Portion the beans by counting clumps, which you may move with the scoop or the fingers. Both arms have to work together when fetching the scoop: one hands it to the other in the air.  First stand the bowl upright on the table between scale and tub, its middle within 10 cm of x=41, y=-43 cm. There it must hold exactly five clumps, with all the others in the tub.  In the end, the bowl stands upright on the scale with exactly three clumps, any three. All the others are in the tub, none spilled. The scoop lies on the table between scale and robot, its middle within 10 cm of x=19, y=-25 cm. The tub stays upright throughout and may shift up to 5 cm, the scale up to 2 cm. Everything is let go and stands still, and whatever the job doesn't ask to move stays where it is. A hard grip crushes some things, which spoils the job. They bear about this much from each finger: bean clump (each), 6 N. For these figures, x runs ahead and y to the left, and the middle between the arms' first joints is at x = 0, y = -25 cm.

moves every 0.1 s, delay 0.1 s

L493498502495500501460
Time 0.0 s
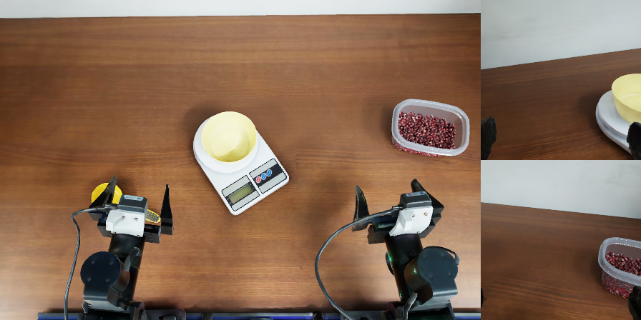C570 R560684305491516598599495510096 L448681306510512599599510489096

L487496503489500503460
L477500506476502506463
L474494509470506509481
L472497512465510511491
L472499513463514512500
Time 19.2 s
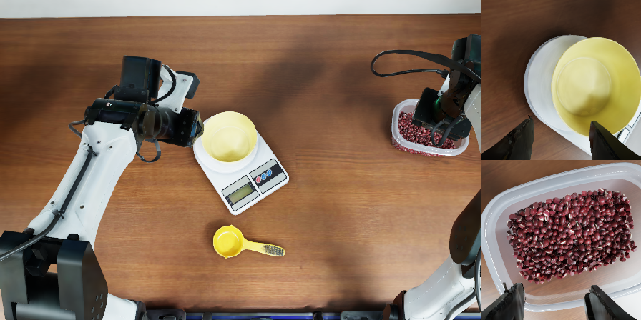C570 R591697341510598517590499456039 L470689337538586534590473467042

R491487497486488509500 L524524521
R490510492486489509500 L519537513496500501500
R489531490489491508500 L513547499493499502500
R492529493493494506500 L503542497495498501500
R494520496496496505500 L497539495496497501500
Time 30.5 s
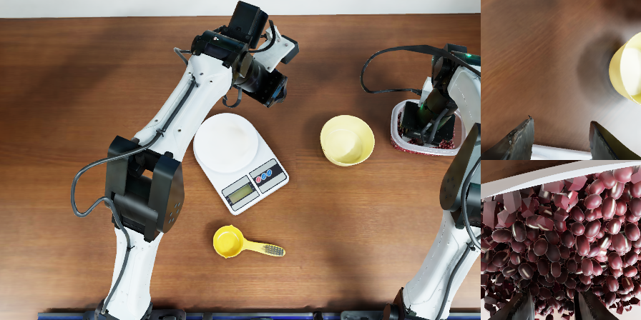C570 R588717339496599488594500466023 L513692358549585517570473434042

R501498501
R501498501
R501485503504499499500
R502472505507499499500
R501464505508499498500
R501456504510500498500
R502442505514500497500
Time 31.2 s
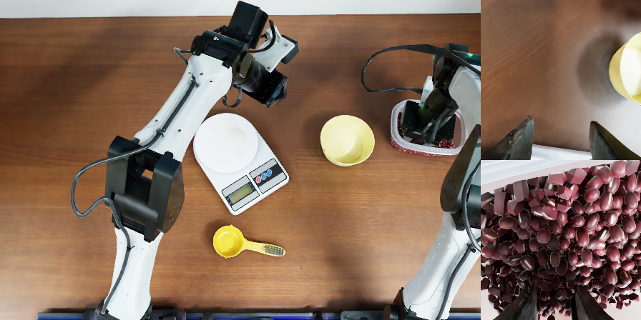C570 R587715338496599490594500466021 L513692358549585518570473434042

R503431506517500496500
R503442506515500496500
R503459506511500497500
R503475505507500498500
R503481504505500498500
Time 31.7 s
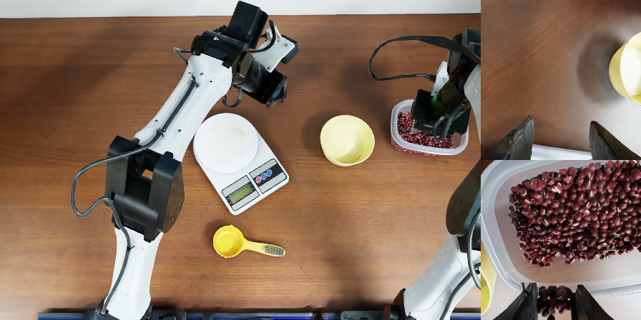C570 R587701338498600500594502466021 L513692358549585518570473434042

R503481505506500498500
R504481505506500498500
R504481505506500498500
R503482505506500498500
R503485505505500498500
R503490504503500498500
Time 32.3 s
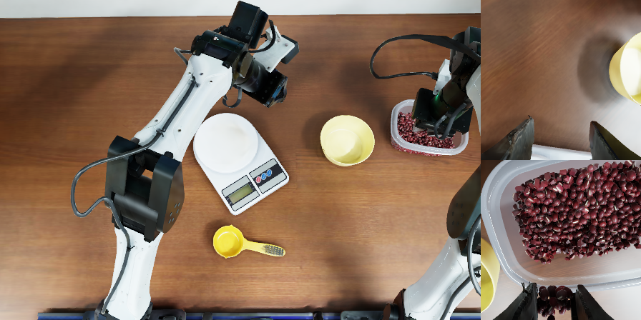C570 R587698338498600503594502466021 L513692358549585518570473434042

R503495504
R503497503
R502499502
hold
hold
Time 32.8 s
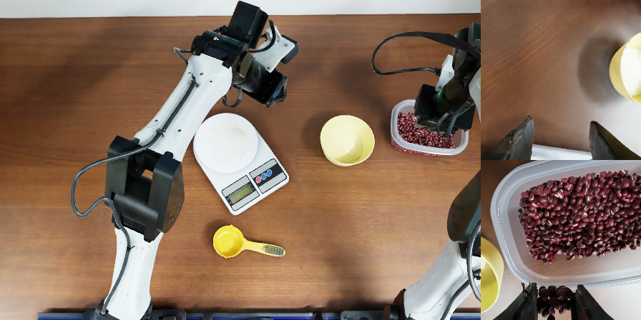C570 R587696340499600505594503466021 L513693358549585518570473434042

R491500501
R481500502500502498500
R464500503500509496500
R449499503499515494500
R437503506499523493500
R434508511500529491500
R448527505499530490500
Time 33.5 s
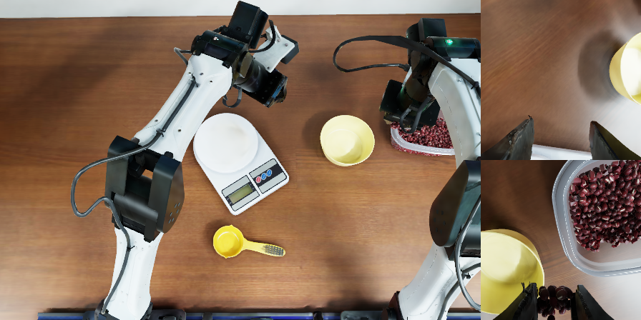C570 R570695342505600505591497459021 L513693358549585518570473434042

R463551495495529491500
R485567489493523493500
R498573487492517494500
R502563489495511496500
R501553490497506497500
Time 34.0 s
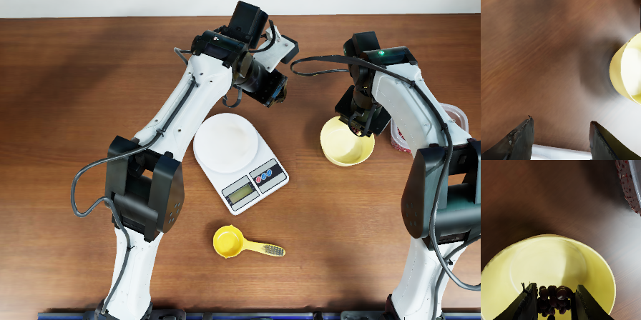C570 R557709344513599503578492438021 L513693358549585518570473434042

R501539490497504498500
R501531489497503498500
R500525489496502498500
R500522488495502498500
R500520488495502498500
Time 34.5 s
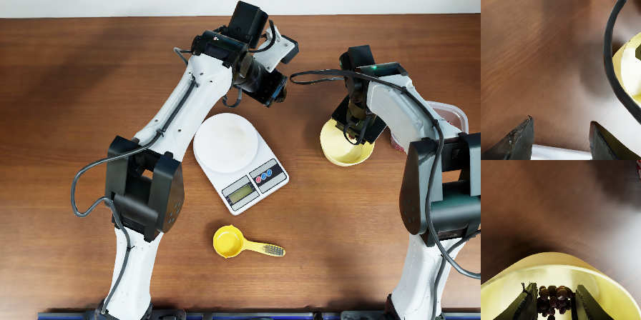C570 R557717344513599506576493435021 L513693358549585518570473434042

R500520489495502498500
R500520489495501498500
R500519489495501498500
R500516490495501498500
R500510494497501499500
R499504498
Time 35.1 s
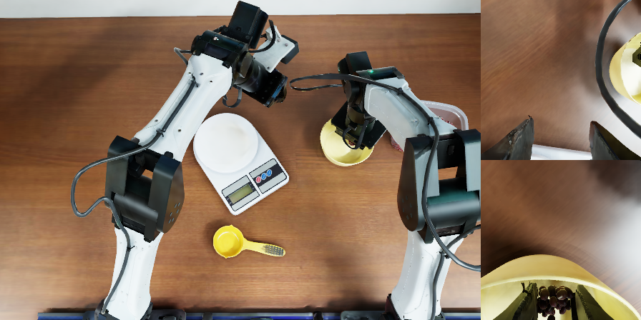C570 R558721342515599501575490434021 L513693358549585518570473434042

R498501499
hold
hold
hold
hold
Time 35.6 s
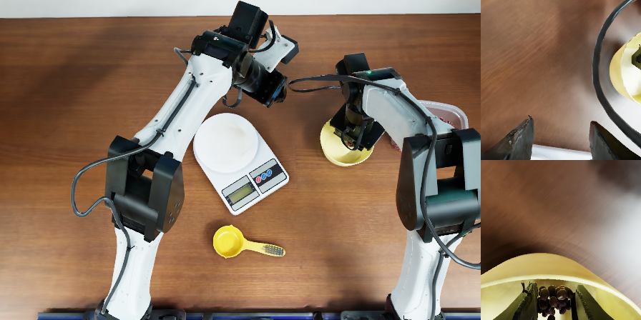C570 R558722342515599501575489434021 L513693358549585518570473434042

hold
R500501500500500500506
R500502500500500500506
R500488502503500500500
R500475504506500501500
R499460510509500501500
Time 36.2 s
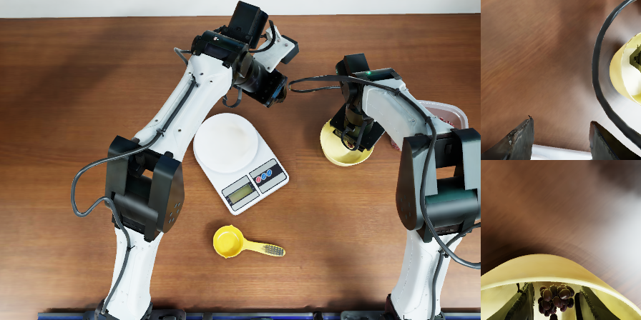C570 R558722342515599501575489434026 L513693358549585518570473434042

R497446516512500502500
R505432516512502503500
R512422515512504503500
R532431506513511510500
R553444499515519516500
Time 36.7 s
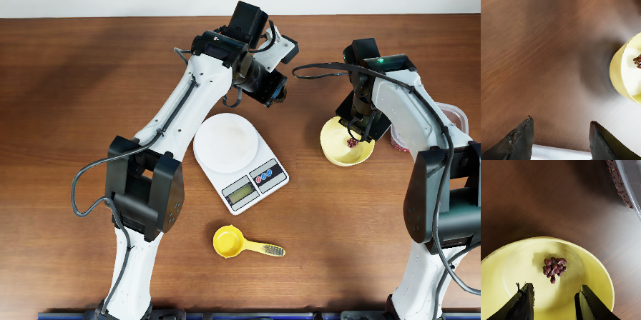C570 R559707343514599506573494432026 L513693358549585518570473434042

R562459496515522520500
R557470495515521522500
R533491500511513520513
R516506503507507517513
R502509505505502512506
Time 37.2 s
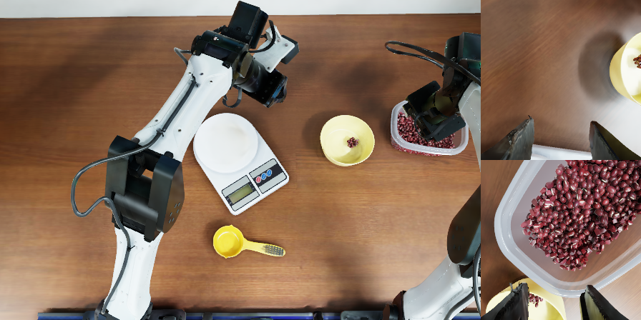C570 R584698342499598520548518414036 L513693358549585518570473434042

R496510505503499508500
R497509502501499505500
R499506501500499504500
R500501501501499503500
R501498501502499503500
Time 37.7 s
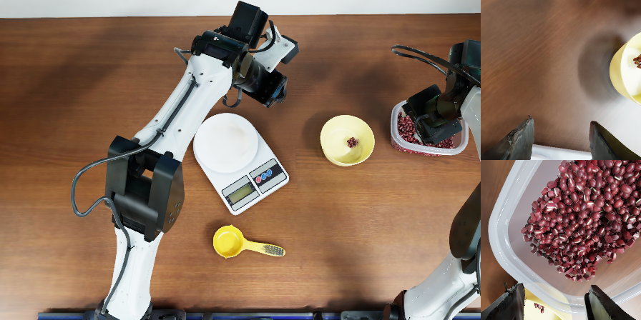C570 R584702343493597522546523414038 L513693358549585518570473434042

R501497501502499502500
R501497500
R501497501
R501497501
R501497501
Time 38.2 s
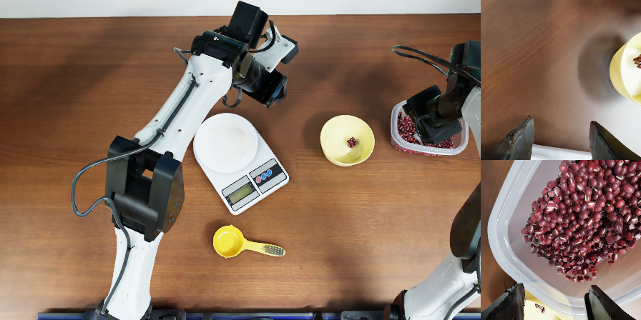C570 R584702344491597522546524414038 L513693358549585518570473434042

R500497501
R500497500
R500497501
R500498500
R501498500
